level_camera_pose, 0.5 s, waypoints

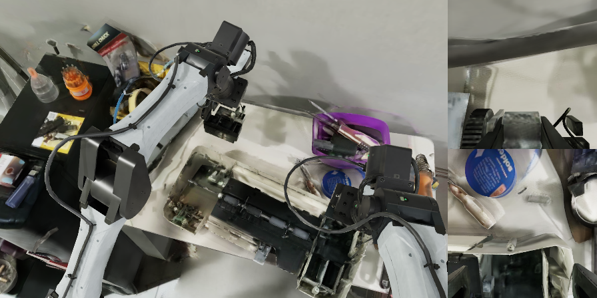R 262 678 207, 14 95 29, 91 -1 -42, 76. L 10 697 508, 18 90 41, 91 1 -42, 25. Camera 816, 0 89 46, 100 0 0
R565669302514595529591499458076 L502674377518590541591501458025

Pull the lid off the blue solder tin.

R566673318516595527590498456086 L504682381519588544591500459000
